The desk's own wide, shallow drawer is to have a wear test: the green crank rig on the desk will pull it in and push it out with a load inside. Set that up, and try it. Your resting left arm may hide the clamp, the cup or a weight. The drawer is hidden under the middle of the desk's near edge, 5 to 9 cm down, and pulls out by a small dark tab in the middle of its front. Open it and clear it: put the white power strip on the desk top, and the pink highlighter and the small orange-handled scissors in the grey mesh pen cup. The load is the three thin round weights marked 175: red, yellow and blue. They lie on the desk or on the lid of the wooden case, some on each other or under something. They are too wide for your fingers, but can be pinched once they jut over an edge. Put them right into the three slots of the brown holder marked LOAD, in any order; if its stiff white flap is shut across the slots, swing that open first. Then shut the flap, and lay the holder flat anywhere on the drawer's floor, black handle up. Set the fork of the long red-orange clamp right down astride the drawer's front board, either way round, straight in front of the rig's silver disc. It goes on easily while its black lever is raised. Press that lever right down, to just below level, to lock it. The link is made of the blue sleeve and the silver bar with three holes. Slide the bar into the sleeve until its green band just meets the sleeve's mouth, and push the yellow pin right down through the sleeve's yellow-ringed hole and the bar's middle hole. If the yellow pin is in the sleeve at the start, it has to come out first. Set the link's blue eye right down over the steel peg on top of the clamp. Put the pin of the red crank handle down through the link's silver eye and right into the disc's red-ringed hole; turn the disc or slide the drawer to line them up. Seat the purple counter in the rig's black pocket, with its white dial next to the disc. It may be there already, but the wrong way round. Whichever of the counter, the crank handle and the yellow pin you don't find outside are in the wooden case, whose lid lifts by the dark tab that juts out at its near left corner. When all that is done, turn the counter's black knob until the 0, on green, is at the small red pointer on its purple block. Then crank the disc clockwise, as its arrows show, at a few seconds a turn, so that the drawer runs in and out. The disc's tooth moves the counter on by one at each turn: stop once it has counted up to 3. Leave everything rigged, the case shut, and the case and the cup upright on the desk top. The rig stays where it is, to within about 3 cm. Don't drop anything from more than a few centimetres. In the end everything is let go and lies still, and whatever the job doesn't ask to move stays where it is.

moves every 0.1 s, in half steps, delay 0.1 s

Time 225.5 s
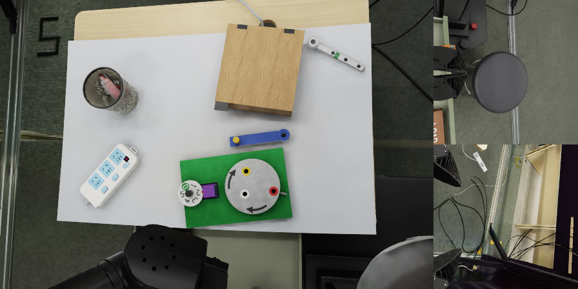C578 R638668334479557579597500525093e623629203 L474677175496584446400500508000e423565193

L566512554534490497500e538518409
L556508551528492497500e537520429
L542504541519492497500e529518450
L526502526513494499500e519510470
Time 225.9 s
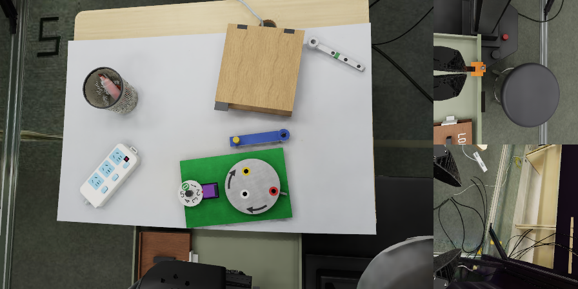C578 R638668334479557579597500525093e623629203 L485679185500593464400500502000e429568177

L510500509e508504488
hold
hold
hold
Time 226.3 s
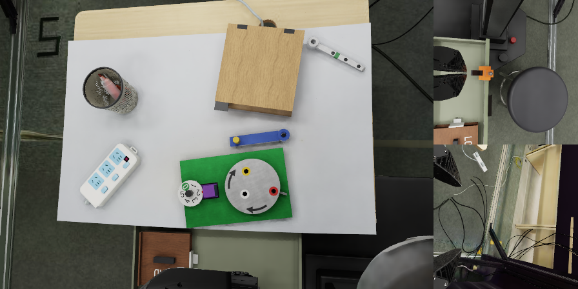C578 R638668334479557579597500525093e623629203 L486679186500594466400500501000e431571175

hold
L500530500
L500560500
L498570499
L501570498
L502572499
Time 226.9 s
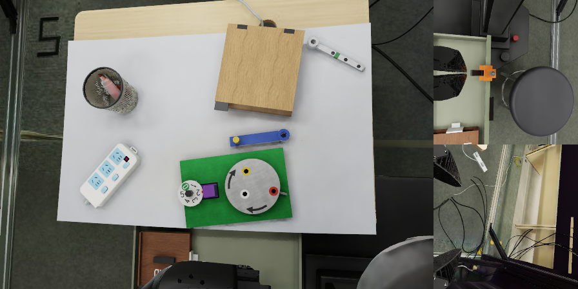C578 R638668334479557579597500525093e623629203 L486692187500594467400500501000e433578176

L503570497
L501570496
L501572496
L501570496
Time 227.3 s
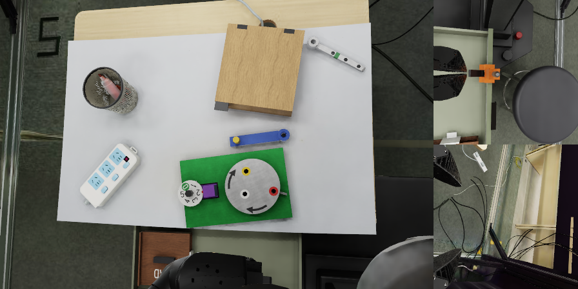C578 R638668334479557579597500525093e623629203 L486706186500594467400500501000e438588176

L501564490
L501560482
L502552480
L500544484
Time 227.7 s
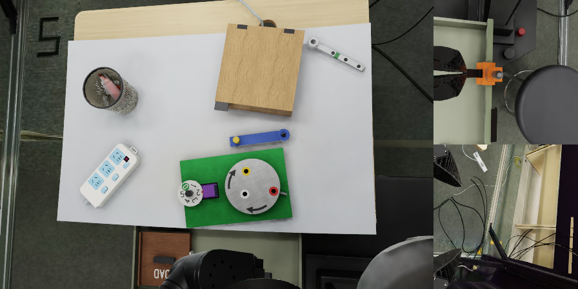C578 R638668334479557579597500525093e623629203 L486718184500594466400500501000e442595177

L501534498
L499528510
L499526518
L499526518
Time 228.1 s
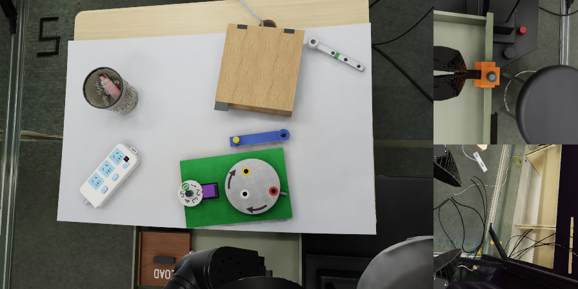C578 R638668334479557579597500525093e623629203 L486724184500594466400500501000e445600178

L498518514
L499516512
L497518510
L498520508
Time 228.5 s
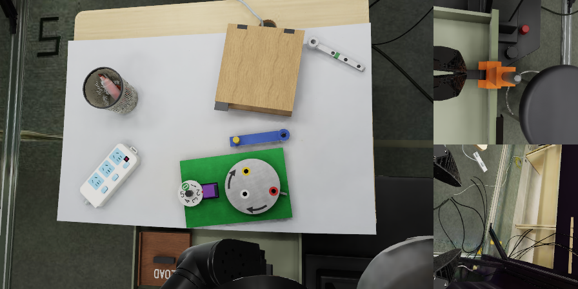C578 R638668334479557579597500525093e623629203 L486728187500594466400500501000e447603180

L498512506
L499510502
L500512500
L499512498
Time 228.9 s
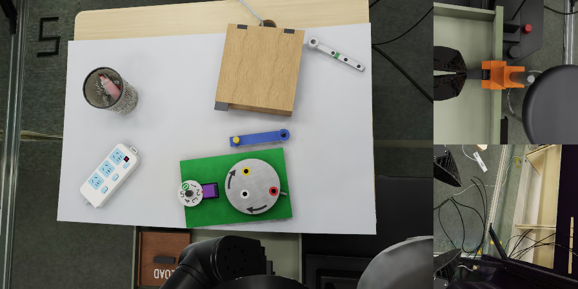C578 R638668334479557579597500525093e623629203 L486730187500594466400500501000e447604180

L499512498
L498512499
L498512499
L498512499
